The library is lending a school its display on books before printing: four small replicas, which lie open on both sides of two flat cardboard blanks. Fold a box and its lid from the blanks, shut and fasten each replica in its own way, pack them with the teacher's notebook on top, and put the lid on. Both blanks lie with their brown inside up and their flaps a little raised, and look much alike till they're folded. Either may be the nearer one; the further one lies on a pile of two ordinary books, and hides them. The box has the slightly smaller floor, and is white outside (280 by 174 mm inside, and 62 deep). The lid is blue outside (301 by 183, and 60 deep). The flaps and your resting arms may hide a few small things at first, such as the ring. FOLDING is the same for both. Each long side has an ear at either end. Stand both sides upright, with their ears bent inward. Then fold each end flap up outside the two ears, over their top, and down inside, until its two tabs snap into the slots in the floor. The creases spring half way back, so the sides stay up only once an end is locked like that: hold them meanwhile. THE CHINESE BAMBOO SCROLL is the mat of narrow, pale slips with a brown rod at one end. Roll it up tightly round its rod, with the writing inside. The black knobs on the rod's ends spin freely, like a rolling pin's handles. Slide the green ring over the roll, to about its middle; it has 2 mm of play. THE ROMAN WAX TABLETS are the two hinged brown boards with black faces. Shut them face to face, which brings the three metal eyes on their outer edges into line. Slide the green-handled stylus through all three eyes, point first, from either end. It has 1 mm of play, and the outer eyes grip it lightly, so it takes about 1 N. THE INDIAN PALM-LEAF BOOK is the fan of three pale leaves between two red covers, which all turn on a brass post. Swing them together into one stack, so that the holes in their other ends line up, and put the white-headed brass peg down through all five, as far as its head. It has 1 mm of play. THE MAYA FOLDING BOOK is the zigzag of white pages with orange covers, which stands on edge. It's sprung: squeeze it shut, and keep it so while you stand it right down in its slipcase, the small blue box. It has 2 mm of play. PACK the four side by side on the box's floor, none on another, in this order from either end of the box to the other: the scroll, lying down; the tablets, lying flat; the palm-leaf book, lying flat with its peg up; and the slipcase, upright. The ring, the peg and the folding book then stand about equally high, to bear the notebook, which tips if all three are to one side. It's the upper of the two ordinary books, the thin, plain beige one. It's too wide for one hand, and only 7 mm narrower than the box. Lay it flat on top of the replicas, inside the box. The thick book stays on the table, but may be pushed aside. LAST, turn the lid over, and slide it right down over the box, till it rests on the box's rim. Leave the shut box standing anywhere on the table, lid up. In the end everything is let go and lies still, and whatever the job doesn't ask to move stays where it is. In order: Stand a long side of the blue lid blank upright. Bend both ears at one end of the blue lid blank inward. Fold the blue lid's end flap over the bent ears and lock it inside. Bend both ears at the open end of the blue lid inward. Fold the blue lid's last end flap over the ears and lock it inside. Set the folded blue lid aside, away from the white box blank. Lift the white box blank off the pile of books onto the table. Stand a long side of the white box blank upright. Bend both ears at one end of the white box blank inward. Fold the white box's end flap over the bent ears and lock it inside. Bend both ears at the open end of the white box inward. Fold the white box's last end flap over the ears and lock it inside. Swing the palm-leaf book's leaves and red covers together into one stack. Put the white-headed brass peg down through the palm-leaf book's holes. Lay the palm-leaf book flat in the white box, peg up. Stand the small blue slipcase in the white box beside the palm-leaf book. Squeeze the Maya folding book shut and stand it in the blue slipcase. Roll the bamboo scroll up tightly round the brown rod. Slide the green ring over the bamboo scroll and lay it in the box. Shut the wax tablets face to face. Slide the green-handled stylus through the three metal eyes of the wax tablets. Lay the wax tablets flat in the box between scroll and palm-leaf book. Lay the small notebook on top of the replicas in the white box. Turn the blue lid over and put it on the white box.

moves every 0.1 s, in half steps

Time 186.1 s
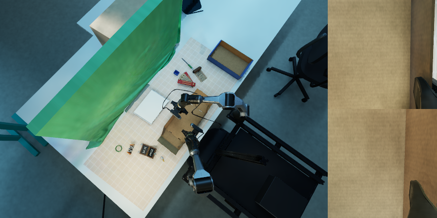C578 R525792309485598484421498561018 L551792265516597518579498439003

R520508486500498492500
R515512489500498492500
R512516493499500494500
R512520493499500494500
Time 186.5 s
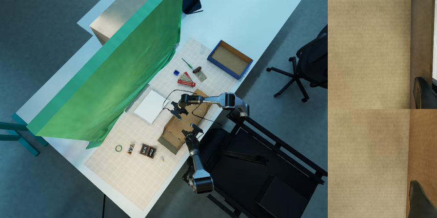C578 R526792308486598484421498561018 L551792265516597518579498439003

R510524494499498494500
R510520494499498494500
R510516494499498494500
R507516498499500494490
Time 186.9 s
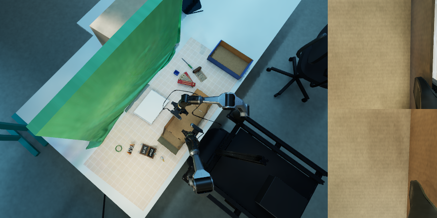C578 R526793308486598485421498561015 L551792265516597518579498439003

R502516500500500492490
R501516502500500492500
R504514501500498492494
R504514501499498494495
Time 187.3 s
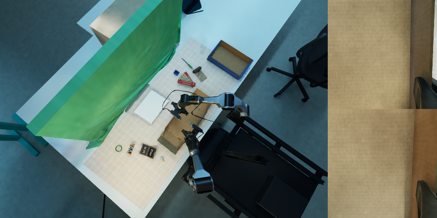C578 R526793307488598484421501561003 L551792265516597519579499439003

R500514502
R497514503
R497514503
R499512504
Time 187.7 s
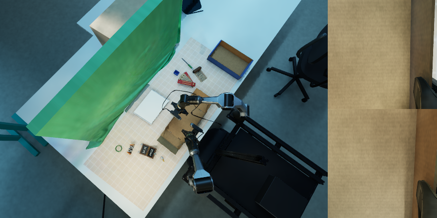C578 R526793307489598484420501561003 L551792265516597519579499439003

R498512501
R498510501
R500510502
R500510502
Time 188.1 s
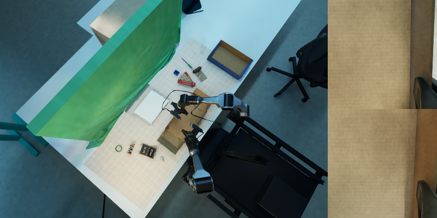C578 R526793307490598483420502560003 L550792265516597519579499439003

R500510502
R500508502
R500508502
R500508502
R500508502
R500508502
R500508502
R500508502
R500508502
R506514499499500498499
R515518499495500495499
R515518499495500495499
R513518499497500495499
R513518499497500495499 L500502500500500500520
R513518499498500493499 L500502498498500500520
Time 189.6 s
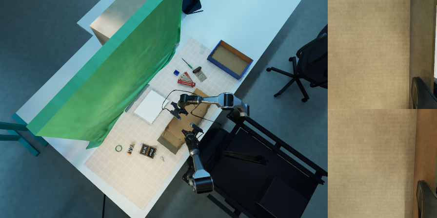C578 R526793307489598483420502560003 L551792265516597519579499439014

R513516499498500493499 L498500500500500500514
R513516499497500495499 L498500500
R513516499497500495499
R513518499498500493499
R513518499498500493499
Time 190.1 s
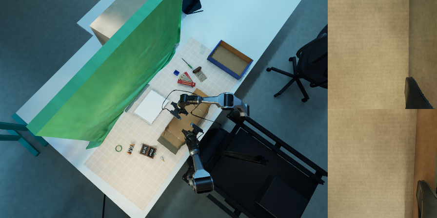C578 R526793307489598483420502560003 L551792265516597519579499439021

R513516499497500495499 L502476482508488500500
R513516499497500495499 L506452466516478502500
R513518499498500493499 L507450469516476502500
R513518499498500493499 L502460457516470502500
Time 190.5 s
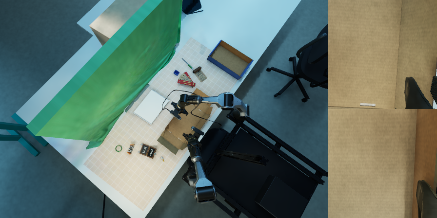C578 R526793307489598483420502560003 L552787260514596525584502447021

R513516499498500493499 L494474441514464501500
R513516499497500495499 L494484449512470501500
R513516499497500495499 L492490447513468499491
R513516499498500493499 L490492440517464498491
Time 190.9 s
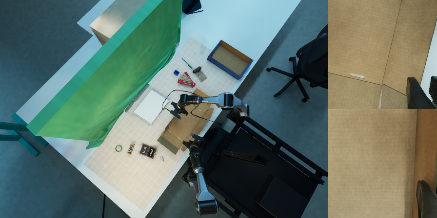C578 R526793307489598483420502560003 L551785249508595531593504462016

R513518499498500493499 L492492455515470497495
R513516499497500495499 L489496452517468498493
R513516499 L486498447521464497493
R513518499498500493499 L482518444514458495492
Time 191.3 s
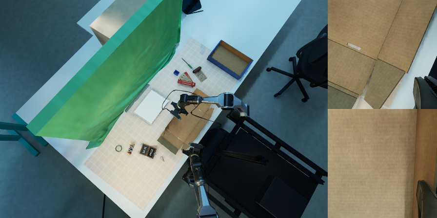C578 R526793307489598483420502560003 L550785239504592539598505480002

R513518499498500493499 L479534452501456494500
R513516499497500495499 L478544472487460493500
R513516499497500495499 L477546486479462493500
R513516499498500493499 L480548499473466493500
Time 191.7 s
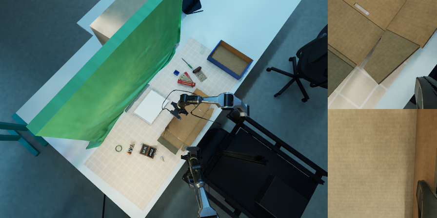C578 R526793307489598483420502560003 L547792233499595531600500501000

R513518499498500493499 L481550504468468494500
R513518499498500493499 L468524521480478497500
R513516499497500495499 L458496539494488501500
R513516499497500495499 L455476551
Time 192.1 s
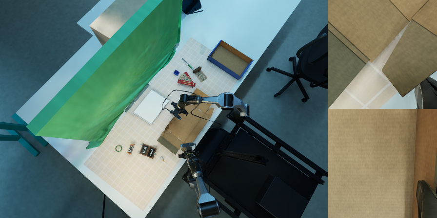C578 R526793307489598483420502560003 L542797235498598518599500513000

R513518499498500493499 L457470551
R513518499498500493499 L466470549
R513516499498500493499 L469468552
R513516499498500493499 L471466553
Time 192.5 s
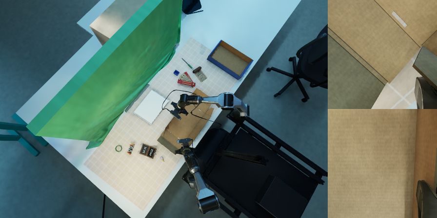C578 R526793307489598483420502560003 L537793242498598518599500513000

R513518499498500493499 L470464555
R513516499497500495499 L462454548
R513516499497500495499 L451444542
R513516499498500493499 L447442533
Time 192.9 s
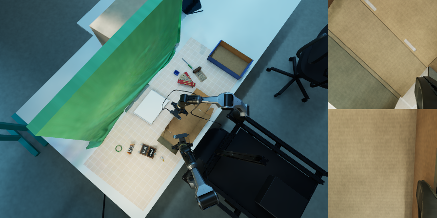C578 R526793307489598483420502560003 L529785250497598519599500513000

R513516499498500493499 L442462535
R513518499498500493499 L436480544
R513516499498500493499 L430492553
R513516499497500495499 L451494540
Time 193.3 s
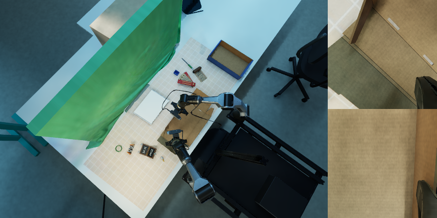C578 R526793307489598483420502560003 L519782256498598518599500513000

R513516499 L451494540
R513516499498500493499 L444494544
R513518499498500493499 L432492554
R513516499498500493499 L449492539
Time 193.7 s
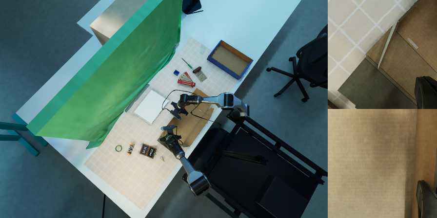C578 R526793307489598483420502560003 L510782263498598518599500513000

R513516499498500493499 L449494539
R513516499 L442496544
R513516499 L432496554
R513516499497500495499 L449496539
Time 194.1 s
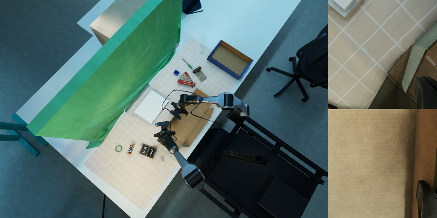C578 R526793307489598483420502560003 L500783269498598518599500513000

R513516499498500493499 L467522527
R513518499498500493499 L474550521
R513516499498500493499 L476566521
R513516499498500493499 L499546506
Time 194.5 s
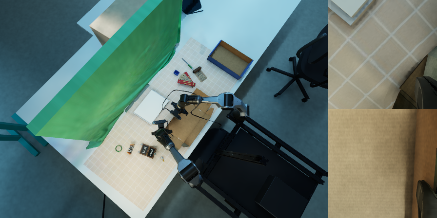C578 R526793307489598483420502560003 L497791272499599516599498513000

R513516499498500493499 L526522486
R513516499498500493499 L547506474
R513516499 L558494479506498501500
R513516499498500493499 L565490495508498502500
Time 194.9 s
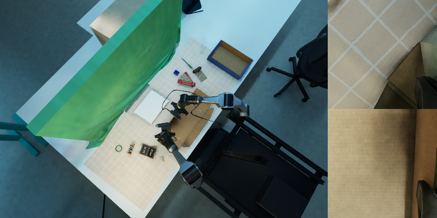C578 R526793307489598483420502560003 L504794267500599516599498512000

R515518499498500493499 L568492506506498501500
R513516499 L550470496506498501500
R513516499497500495499 L529448482
R513518499498500493499 L514432468
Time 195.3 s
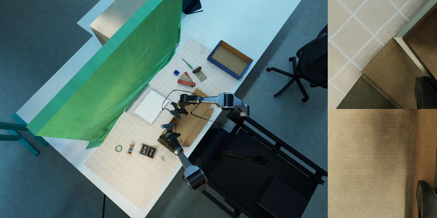C578 R526793307489598483420502560003 L511791266499598519599498513000

R513518499498500493499 L509430461
R513516499498500493499 L506446440506506499500
R513516499498500493499 L502462424513514497500
R513516499498500493499 L503474427517520496500
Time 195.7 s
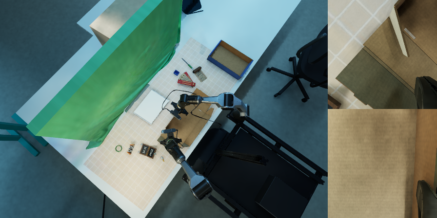C578 R526793307489598483420502560003 L512781256501598522600497509000

R513516499498500493499 L505476429525518500500
R513516499498500493499 L505474427528516505500
R513516499498500493499 L505476435527512508500
R513516499498500493499 L501478434529508515500
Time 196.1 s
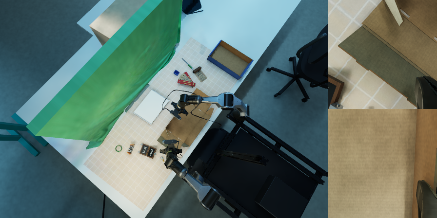C578 R526793307489598483420502560003 L513778243502594534600498501000

R513518499498500493499 L498480430530504520500
R513516499498500493499 L499484446524502518500
R513516499498500493499 L489512458520500511500
R513518499498500493499 L484538463516500500500
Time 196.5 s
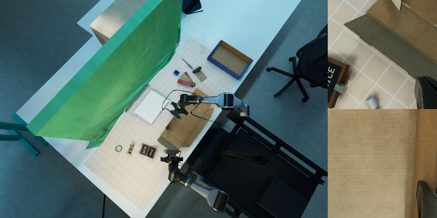C578 R526793307489598483420502560003 L512777234496589545600504500000

R513516499498500493499 L481548467513500497500
R513516499498500493499 L486560482514508491500
R513516499 L493574496516514485500
R513518499498500493499 L497564503516516485500
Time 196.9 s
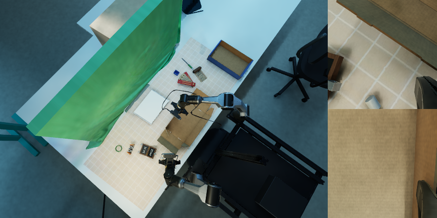C578 R526793307489598483420502560003 L511789230504585552600498496000

R513516499498500493499 L505538514510508492500
R513516499 L511514523505502497500
R513516499498500493499 L516504528
R513516499 L521502532
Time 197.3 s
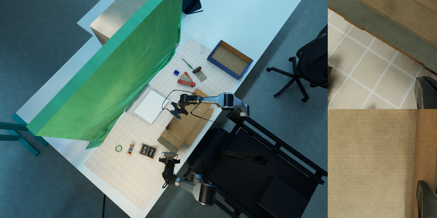C578 R526793307489598483420502560003 L512792233508584554600496492000

R513516499498500493499 L525478535512500503500
R513518499498500493499 L526454539521502507500
R513516499498500493499 L531438544519502505500
R513516499 L537436550512502501500
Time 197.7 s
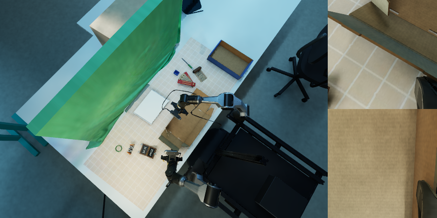C578 R526793307489598483420502560003 L516787238506580559600500491000

R513516499 L511460513507500498500
R513516499 L480484473
R513518499498500493499 L470496464
R513516499498500493499 L504508474490496500540
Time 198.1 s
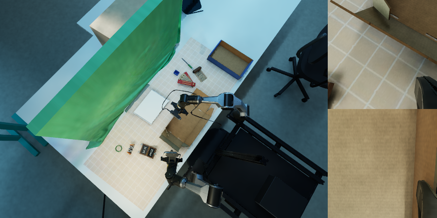C578 R526793307489598483420502560003 L515784236505579561600498493000

R513516499498500493499 L536512486481490495540
R513516499498500493499 L541512491481486495537
R513518499498500493499 L539514491484486498540
R513516499498500493499 L534514494490486500540
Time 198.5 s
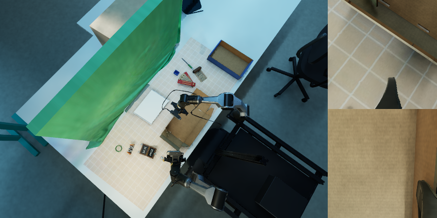C578 R526793307489598483420502560003 L521786234505585553600496498066

R513516499498500493499 L532512495492488500538
R513516499498500493499 L526508496493490502521
R513516499 L520506494493492502508
R513516499498500493499 L515506495495492503500
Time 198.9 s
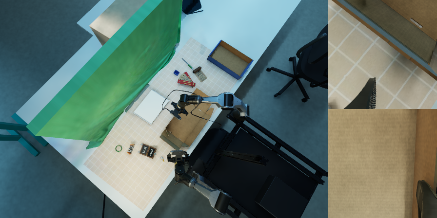C578 R526793307489598483420502560003 L526788234503587549600495502095

R513516499498500493499 L513506497495492503500
R513516499498500493499 L513504497495492503500
R513516499 L513504497495492503500
R513516499498500493499 L509502498497494503500
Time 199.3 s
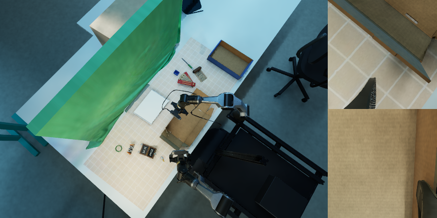C578 R526793307489598483420502560003 L529789233502589546600495505095

R513516499498500493499
R513516499
R513516499498500493499
R513518499498500493499
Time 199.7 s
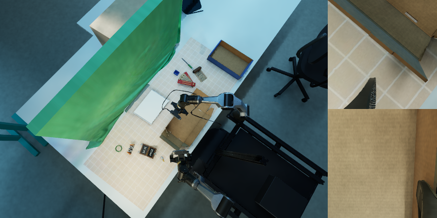C578 R526793307489598483420502560003 L529789233501589546600496506095

R513518499498500493499
R513516499498500493499
R513516499498500493499
R513518499498500493499
R513518499498500493499
R513516499498500493499
R513516499498500493499
R513518499498500493499
R513516499498500493499
R513516499 L500524500
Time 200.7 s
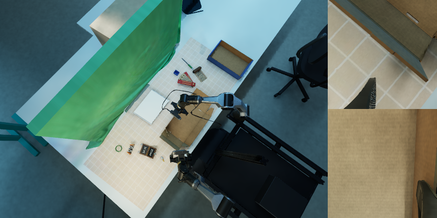C578 R526793307489598483420502560003 L529789233499589546600497507095

R513516499498500493499 L500548502
R513516499498500493499 L501564504
R513516499498500493499 L501570506
R513516499498500493499 L510548517506510499500
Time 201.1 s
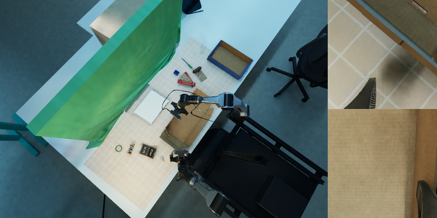C578 R526793307489598483420502560003 L529798233499589546600498506095

R513516499 L522524528508520500500
R513516499498500493499 L532508537511530498500
R513516499498500493499 L539502536511532496500
R513516499498500493499 L536498537508520500505
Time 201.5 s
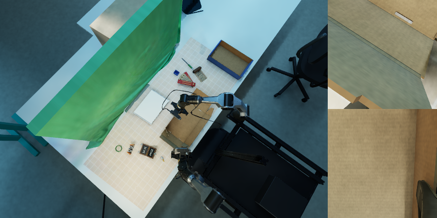C578 R526793307489598483420502560003 L533800238505586551600499492096

R513516499498500493499 L535492541508508502505
R513516499498500493499 L525486541501490502496
R513516499498500493499 L515480541498478501500
R513516497498500493499 L508474543494474501486
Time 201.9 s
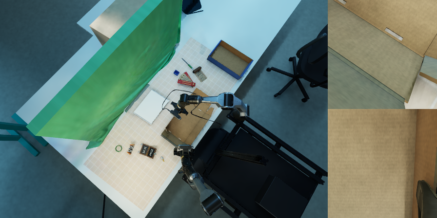C578 R526793308489598483420502560003 L537799243501586550600501496094

R513516497498500493499 L505468547490478498489
R515518495498502493499 L497464549488484499479
R515518495498506491499 L485460552487484503484
R516518494496508491499 L482464549485490511484
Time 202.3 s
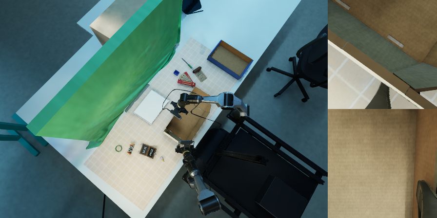C578 R526793309489598483418500557003 L538796247497592540600502503067

R516516494496508491499 L478466548487498521491
R516516494496508491499 L478466548489506530500
R516516492496508491499 L481468547490512535500
R516516492496508491499 L485472544498510524500
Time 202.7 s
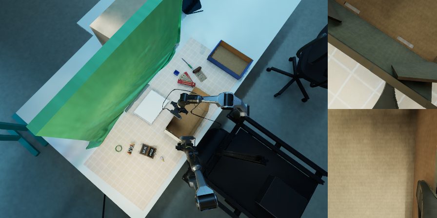C578 R526793309488598483418500557003 L535794249484595527598517497061

R516516492496508491499 L491478539507504512500
R516516492496508491499 L497482536512500503500
R516516492496508491499 L497482536512500501500
R516516492496508491499 L499482537512500501500
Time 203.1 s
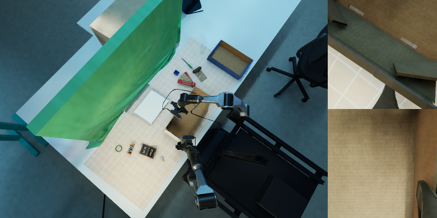C578 R526793309488598483418500557003 L535793249482595525598520496061

R516516492496508491499 L499482537512500501500
R516516494496508491499 L500484535512500501500
R516516492496508491499 L501484531513502499500
R517516490496510491499 L502486525511502498500
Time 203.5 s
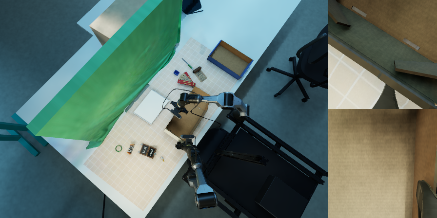C578 R526793310488598483418500557003 L534793250481595526598521496061

R517516488496510491499 L503488523511502498500
R515514487496508491499 L503488523511502498500
R513514487496508491499 L503488523511500498500
R513514487496510491499 L503488523511500498500
R515516487496510491499 L503490521511500498500
R515516487496508491499 L503488523511500498500
R515516487496508491499 L503488523511500498500
R515516487496508491499 L501488521511500498500
R515516487496508491499 L501490521511500498500
R515516487496508491499 L503490523511500498500
R515516487496510491499 L500494510514504485500
R515516487496508491499 L499500498519508472500
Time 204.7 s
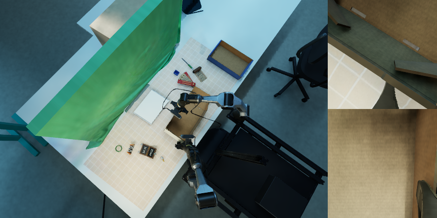C578 R526793310488598483418500557003 L534793250485595527598517495061

R515516487496508491499 L503508486525512465510
R515514487496508491499 L513518472525510463510
R515516487496508491499 L515518473517506473506
R515516487496508491499 L524522467512504482514
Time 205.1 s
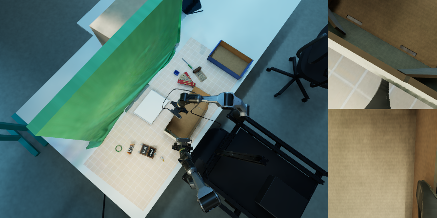C578 R526793310488598483418500557003 L533794250500591543600503493073

R515516487496508491499 L530526462509504490514
R515516487496508491499 L533530458508504492508
R515516487496508491499 L531524464504504491500
R515516487496508491499 L533524465502506490514
